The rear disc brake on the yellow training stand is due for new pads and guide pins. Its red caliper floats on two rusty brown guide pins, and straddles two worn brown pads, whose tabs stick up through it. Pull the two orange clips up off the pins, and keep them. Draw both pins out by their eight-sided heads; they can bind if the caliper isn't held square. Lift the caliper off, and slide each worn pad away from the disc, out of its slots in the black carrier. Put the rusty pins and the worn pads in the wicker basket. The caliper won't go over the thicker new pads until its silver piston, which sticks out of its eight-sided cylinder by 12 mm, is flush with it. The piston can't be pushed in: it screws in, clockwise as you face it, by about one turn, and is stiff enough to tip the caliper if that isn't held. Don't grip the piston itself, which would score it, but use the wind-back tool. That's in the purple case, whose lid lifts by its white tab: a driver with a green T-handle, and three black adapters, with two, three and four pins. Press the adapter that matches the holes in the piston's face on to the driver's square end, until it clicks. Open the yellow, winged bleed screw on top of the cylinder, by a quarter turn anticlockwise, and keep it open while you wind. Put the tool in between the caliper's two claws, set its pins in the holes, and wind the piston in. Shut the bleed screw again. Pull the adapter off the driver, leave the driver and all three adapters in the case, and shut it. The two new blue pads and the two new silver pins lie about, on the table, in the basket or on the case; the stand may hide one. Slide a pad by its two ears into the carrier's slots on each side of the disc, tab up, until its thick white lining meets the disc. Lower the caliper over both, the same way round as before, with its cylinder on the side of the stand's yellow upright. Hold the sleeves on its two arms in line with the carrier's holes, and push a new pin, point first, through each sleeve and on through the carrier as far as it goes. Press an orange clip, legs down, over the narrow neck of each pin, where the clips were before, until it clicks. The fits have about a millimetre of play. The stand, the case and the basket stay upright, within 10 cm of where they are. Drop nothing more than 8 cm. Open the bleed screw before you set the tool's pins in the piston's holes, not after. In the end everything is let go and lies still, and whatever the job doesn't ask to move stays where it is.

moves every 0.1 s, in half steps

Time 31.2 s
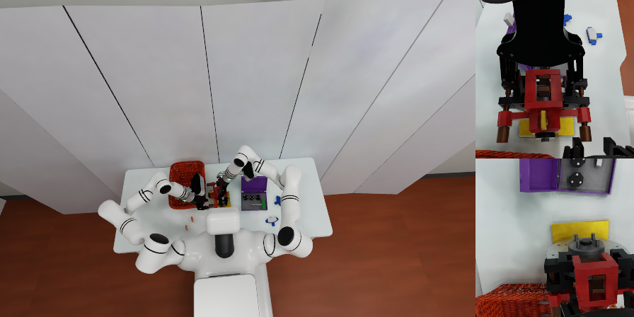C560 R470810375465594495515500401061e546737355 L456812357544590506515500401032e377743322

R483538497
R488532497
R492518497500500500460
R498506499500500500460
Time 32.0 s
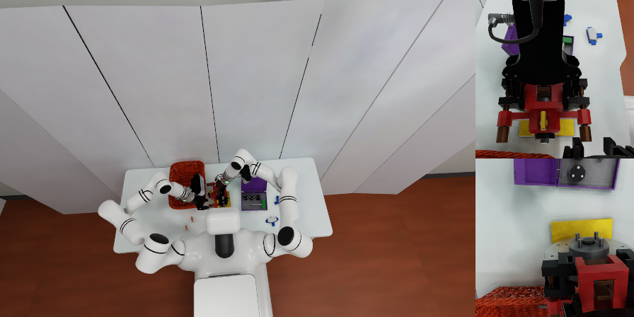C560 R468815374465594495514500401054e544740355 L456812357544590506515500401032e377743322

hold
hold
hold
L509516501
L515530502
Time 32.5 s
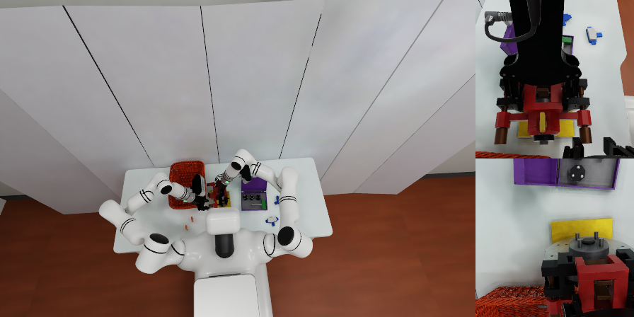C560 R468815374465594495514500401054e544740355 L457813357544590506514500401032e377744322

L518536502
L518538504
L517534503
L514528504
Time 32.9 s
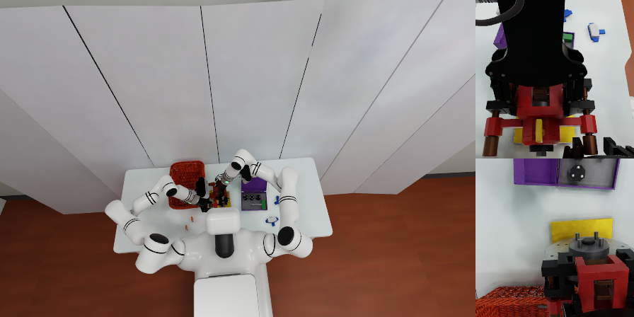C560 R468815374465594495514500401054e544740355 L461821357544590506514500401032e380749323

L507514504501500498480
L501504503502500501480
L498502503502500501486
hold
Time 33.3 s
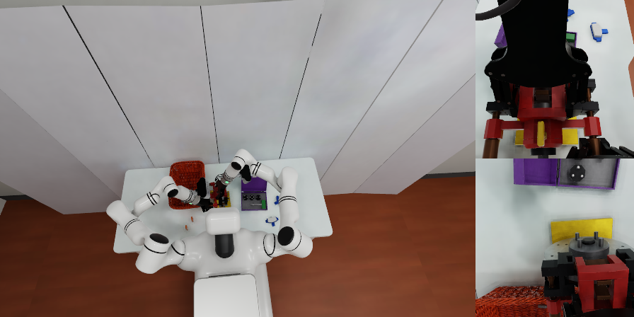C560 R468815374465594495514500401054e544740355 L461822358544589507515501401016e381750322

hold
hold
L499500497498500499506
hold
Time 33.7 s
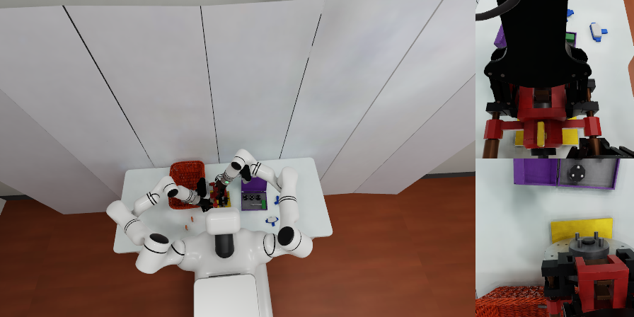C560 R468815374465594495514500401054e544740355 L461822358544589507514501401016e381750322

hold
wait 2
L488500497
L475500494
L462502493
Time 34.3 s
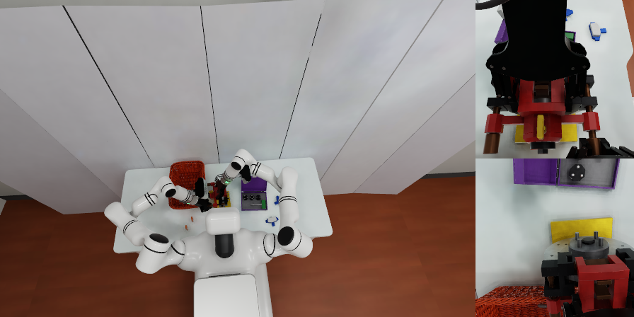C560 R468815374465594495514500401054e544740355 L459822358545589507514500401016e379750320

L458504493
L450504493501498503490
L444504491
L436504489
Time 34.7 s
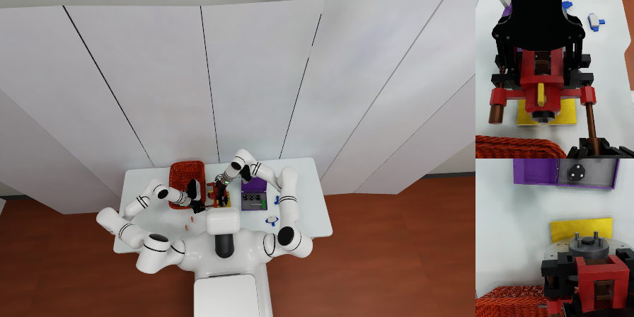C560 R468815374465594495514500401054e544740355 L450822356545589507514501401016e374748314

L431504490
L419506506497494508490
L409508521499490513490
L405510570508480521490
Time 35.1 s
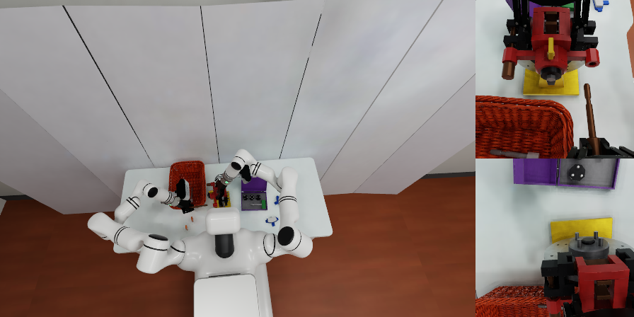C560 R468815374465594495514500401054e544740355 L434824358539592508519501402016e370744310

L403520595511474528490
L425528621515472528490
L448534630516472527490
L475540635517474522490
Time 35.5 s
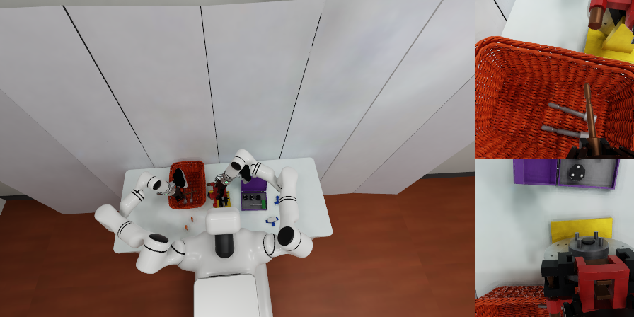C560 R468815374465594495514500401054e544740355 L419830376519596519536511407016e374744317

L489544636518476520490
L504548630518480516490
L512550625516482512490
L516544592511486509490
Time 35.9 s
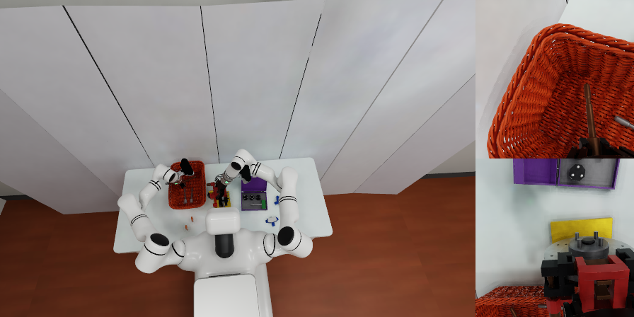C560 R468815374465594495514500401054e544740355 L416841401503595531549525417016e389751330

L518534565509494505490
L512530541505498503490
L505528526
L505516515503502499516
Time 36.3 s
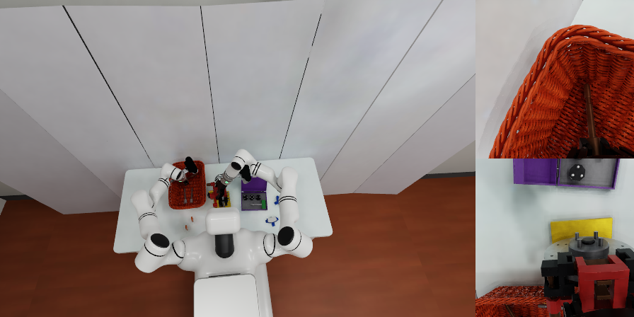C560 R468815374465594495514500401054e544740355 L418849410499594533551529419016e399754335

L505502510503502499516
L501496510503500499512
L499496506
L499496506
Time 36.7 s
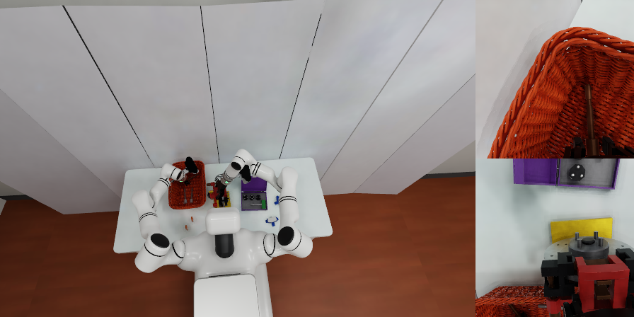C560 R468815374465594495514500401054e544740355 L419849410500594533551529419029e400754335

L497496508
L496498507
L498498503
hold
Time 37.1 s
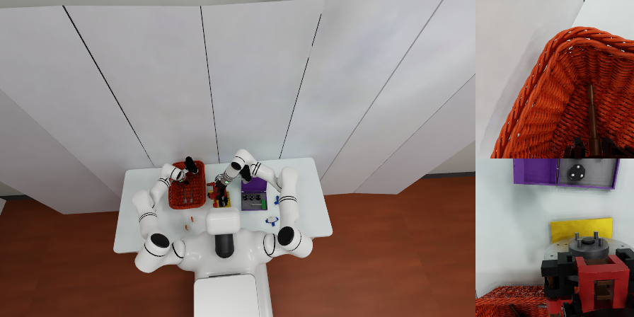C560 R468815374465594495514500401054e544740355 L418849411500594534551529419029e400754335

hold
hold
hold
L499482494
L500466488
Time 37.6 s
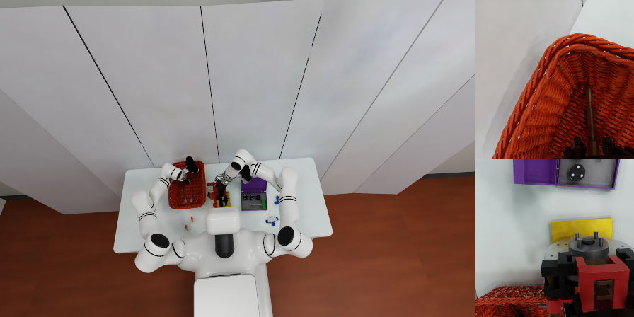C560 R468815374465594495514500401054e544740355 L420847410501594535551529419029e398753335

L499458483499502502500
L499456478497504501500
L524440468492514490500
L545428455487522483500
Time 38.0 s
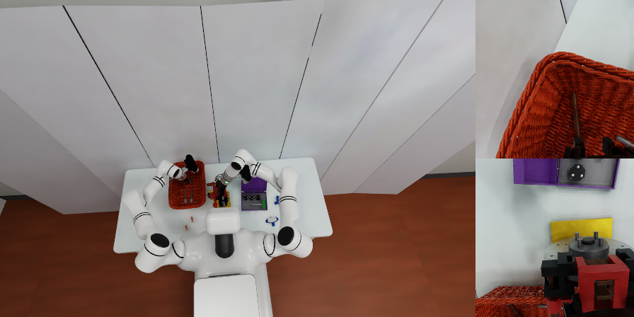C560 R468815374465594495514500401054e544740355 L423838406505595532547526416029e393749334

L563414447485530474500
L572410441483536471500
L582412443484534469500
L593418445486532470500
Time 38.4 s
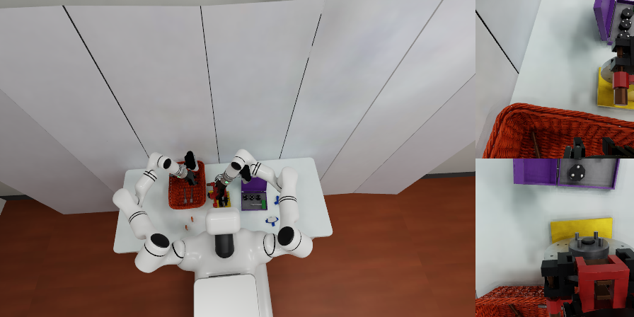C560 R468815374465594495514500401054e544740355 L440818393533593515525507404029e388742334

L577438456489526477500
L560456467493520481500
L538488481496510491500
L524512491498504496500
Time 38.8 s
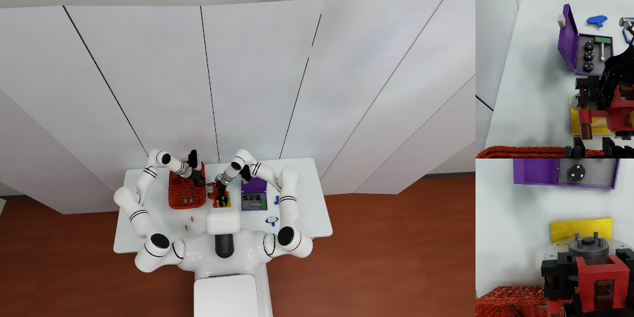C560 R468815374465594495514500401054e544740355 L451810388544590507515501401029e390741335

L511514497
L504506498
hold
hold
L507516500
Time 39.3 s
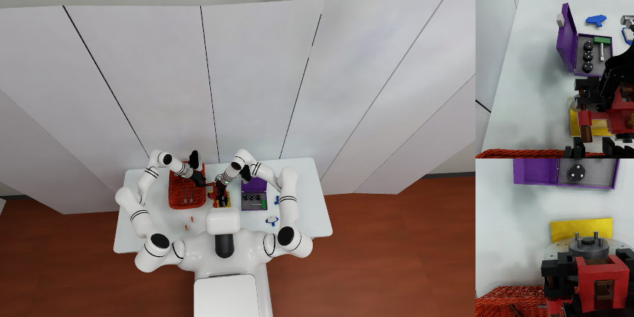C560 R468815374465594495514500401054e544740355 L452812388544590506514500401029e391742336

L514532500
L517540499
L517540499
L517536499
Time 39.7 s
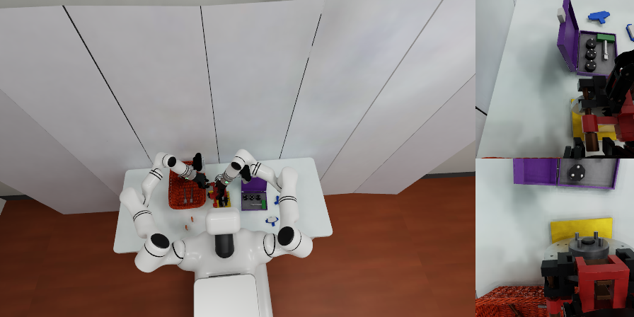C560 R468815374465594495514500401054e544740355 L455819388544590507514500401029e394746336

L515532498
L508518498498500499482
L501508498498500499482
L498504499500500500488
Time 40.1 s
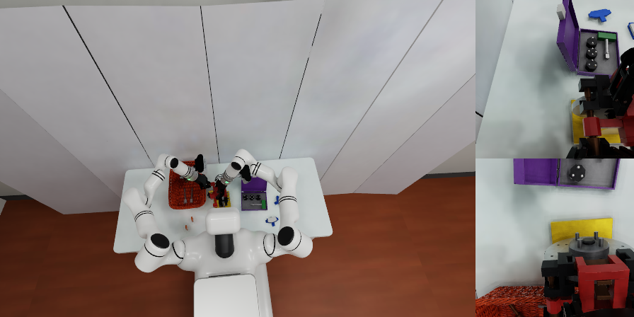C560 R468815374465594495514500401054e544740355 L457822388544589506514500401016e395747336

hold
hold
hold
L501502498500500500506
hold
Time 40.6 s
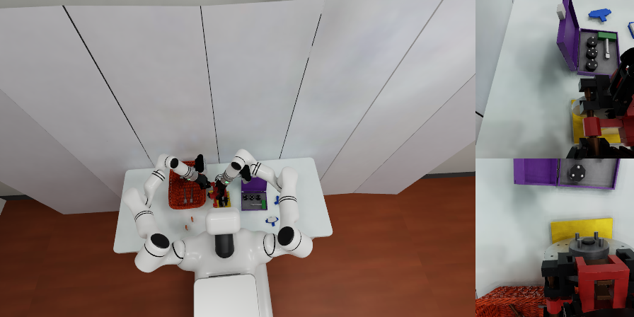C560 R468815374465594495514500401054e544740355 L457822388544590506514500401016e395747336

hold
hold
L490502496
L480502495
L466502493
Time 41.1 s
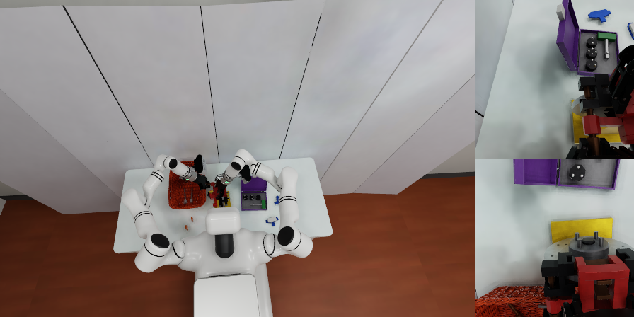C560 R468815374465594495514500401054e544740355 L456822388545589507514501401016e394748336

L458504493
L453504492496498502490
L450504490
L443502490
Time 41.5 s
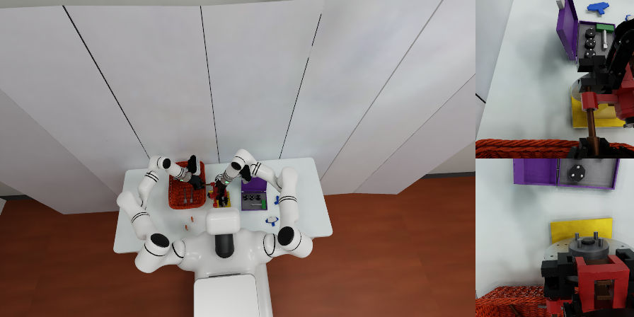C560 R468815374465594495514500401054e544740355 L447822387544589506513500401016e390747333

L436504489
L446502492
L457500494
L476500497
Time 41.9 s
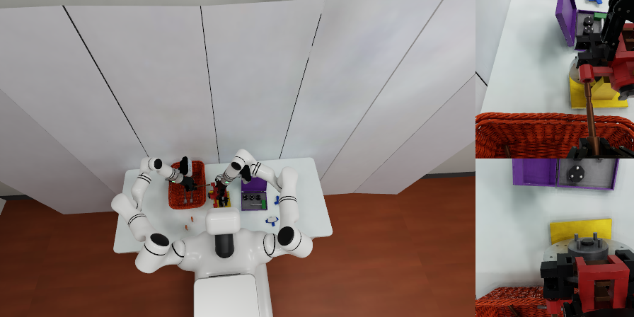C560 R468815374465594495514500401054e544740355 L438823385544590506514500401016e386747330

L491500499
hold
hold
R500484500 L486500503502498501490
R500470500 L475500506502496504490
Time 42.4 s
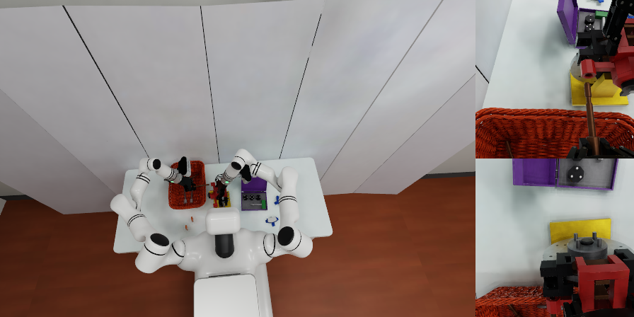C560 R468814374465594495514500401054e544739355 L436823386543590507515500401016e385747329

R499454502 L449506525506482513490
R501450503 L433510543510472522490
R500448500 L419530558516464531490
R501450498 L420542568518458535490
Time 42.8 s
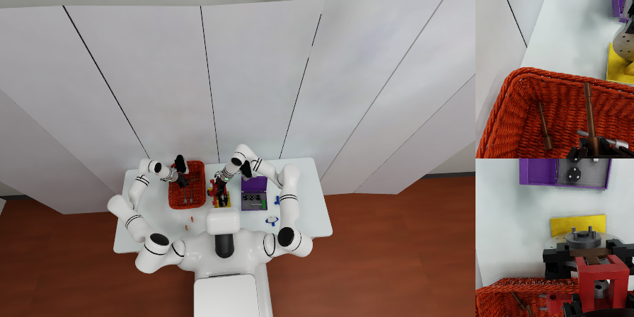C560 R468804374465594495514500401054e546735356 L422828395524595522537512408016e384746329

R508446476499500509490 L451562571517462534490
R516442456497500517490 L488572577517470529490
R555456438496500518490 L515560559512484519490
R586468433497502520490 L517546541507492511490
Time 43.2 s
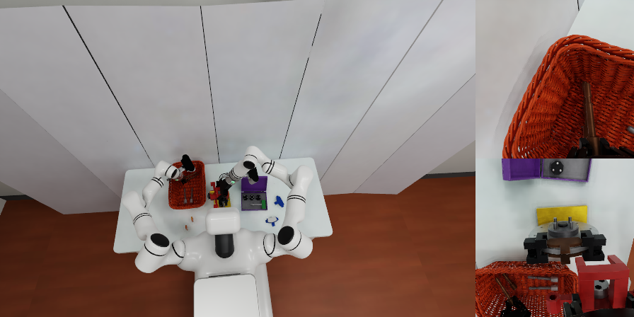C560 R474793363454589493516500401054e559735353 L417840408501594533551528419015e393751333

R610504436497504517490 L510536525502496504490
R615532444496504514490 L509532515
R607568449495504509490 L505518508
R594586455496504507490 L507504504
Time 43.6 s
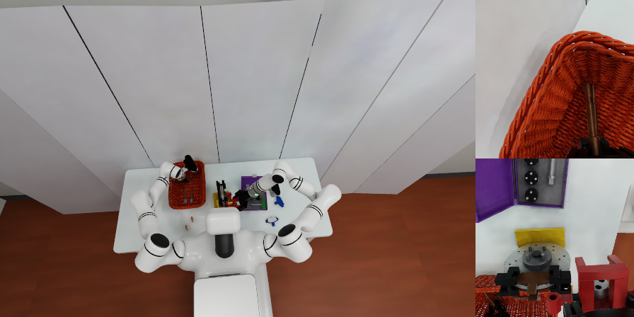C560 R494801351446584492517501401054e584745336 L418846411499594533552529419015e399753335

R572604460497504505490 L505498503500500500516
R555616461495506504490e533570398 L503498502500500500516
R528622466495504504490e506572414 L504500500500500500513
R513628468496504502490
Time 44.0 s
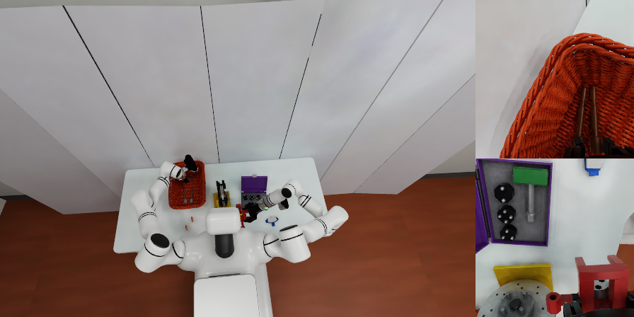C560 R505826345445583492516500401054e590757318 L418846411499594534552529420030e399753336

R496614476
R488600481
R488570493
R491548495
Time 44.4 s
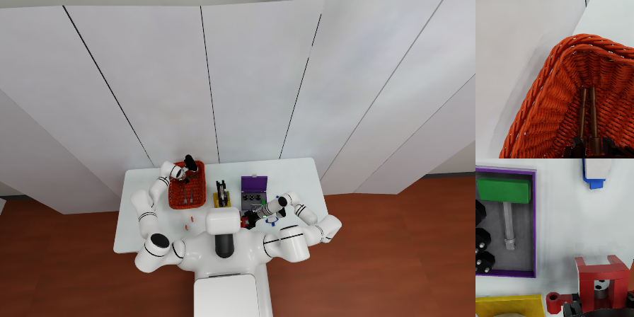C560 R504844342444583492515500401054e586766311 L418846411499594534552529420030e399753336

R494526499
R496514495
R499506497
hold
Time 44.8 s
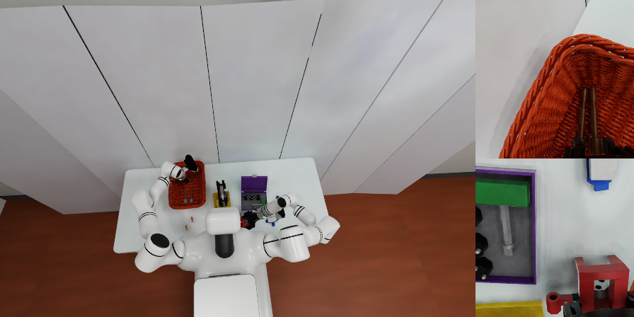C560 R504847342444582492514500401054e585767310 L418846411499594534552529420030e399753336

R498500496499500502514
R498500496499500502509
R499500497499500502508
hold
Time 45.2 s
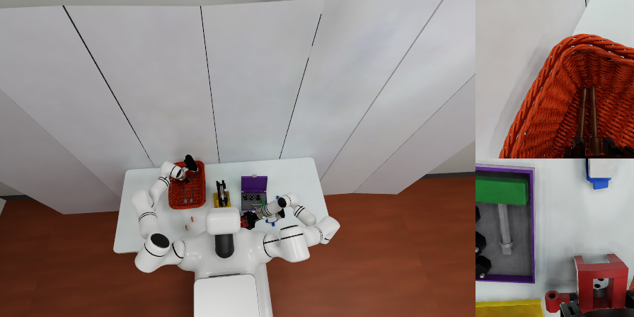C560 R503847342443582492515500401061e585767310 L418846411499594534552529420030e399753336

hold
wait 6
R511486502 L499484494
R520472503 L499468490
R527464502 L497460486
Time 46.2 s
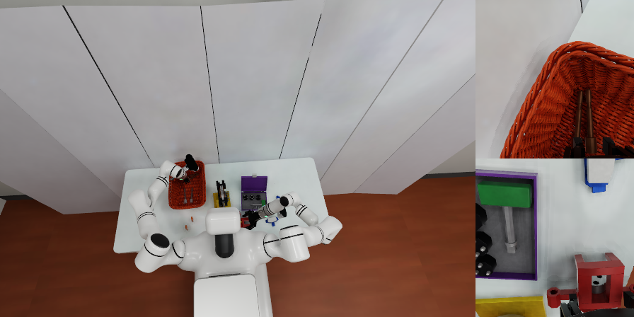C560 R506843342443581492514500401061e587765310 L420842409500594533552529419030e397752335

R526462500 L497460482500502500500
R505454484 L528454470496508495500
R482446468 L550448461494512491500
R474452465 L574436452491518488500
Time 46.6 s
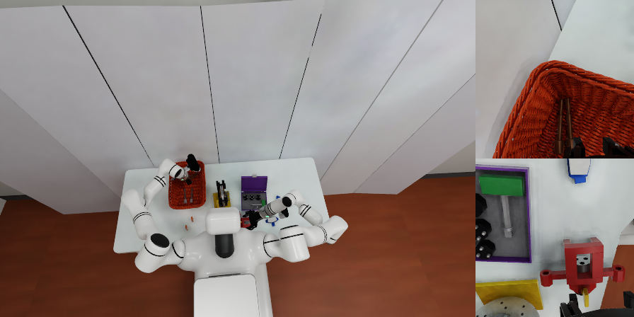C560 R505833338442581491514499401061e591762309 L428832402506595530547523415030e393748334

R481464474502496501500 L581426445490520486500
R490482486 L589422444488522485500
R498496496 L590422443488524485500
L594424443491524485500
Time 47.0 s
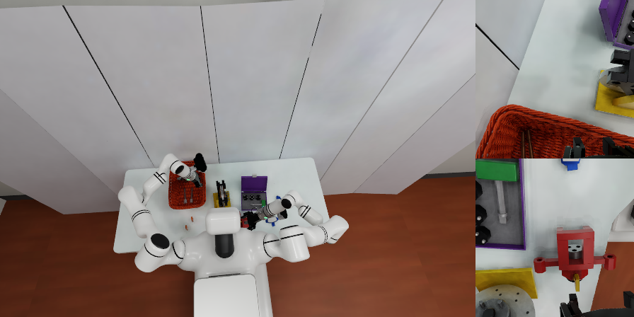C560 R503829336442581491516500401061e591761309 L447817390521596519534511407030e393742337

L595430441491524485500
L599438443491524485500
L603442444492524483500
L589458451492518486500
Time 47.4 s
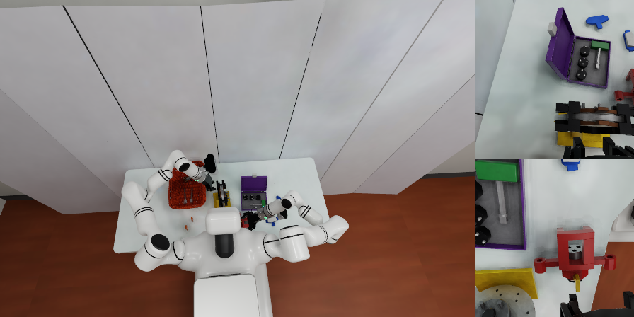C560 R503829336442581491515500401061e591761309 L466805379533594509520502402030e397739340

L568472462495514490500
L540496480499508494500
L523512493
L507514500
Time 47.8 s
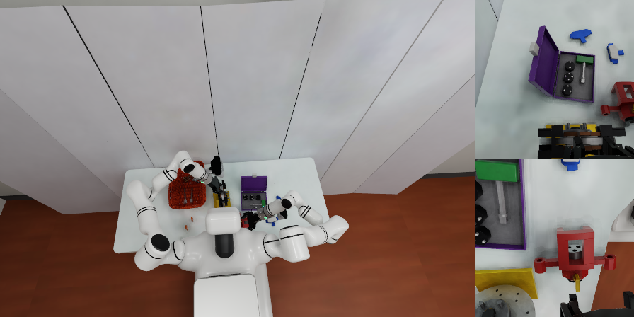C560 R503829336442581491515500401061e591761309 L474804375537593506515501401030e401740342

L503506499
hold
hold
R509504508504500490466 L505516503498500499500
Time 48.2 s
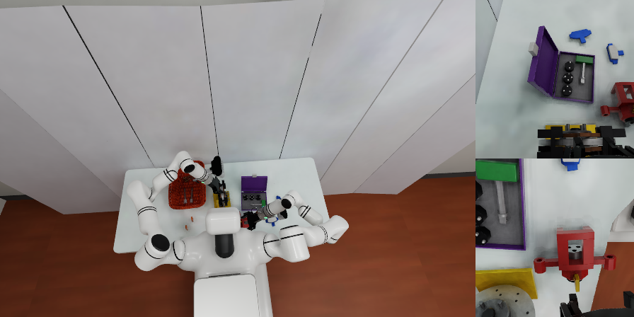C560 R503830336443582491515500401056e591761311 L474805375537593506515500401030e401741342

R517508515507498481466 L511532505498500496500
R535516538512492470477 L515540502
R553524559515490460494 L515540502
R571532579516488451500 L515534502
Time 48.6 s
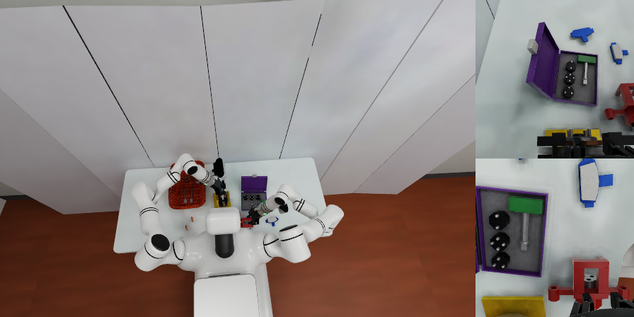C560 R513834344465594496520503402028e587758322 L477812376538592505515499401030e403744342

R581536583517486447500 L513530501
R586526581520484437500 L507516500498500499470
R589518574522484431500 L503506499498500499470
R582510577520482433500 L500500500500500500482
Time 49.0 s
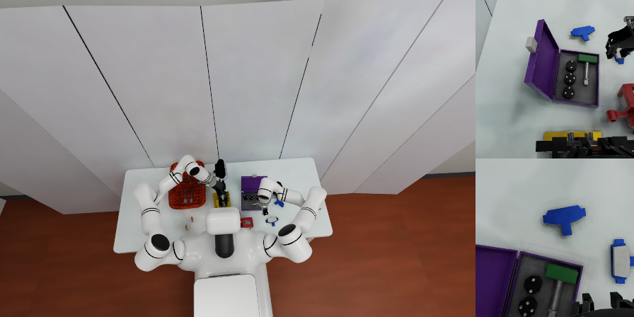C560 R533840360512599507531503405028e574754339 L478815376538592505515499401016e404746341

R579510574517484438500 L500500500500500500486
R559510560512488454500 L500500500500500500486
R544510543508492468500 L500500500501500498486
R526516526503494483500
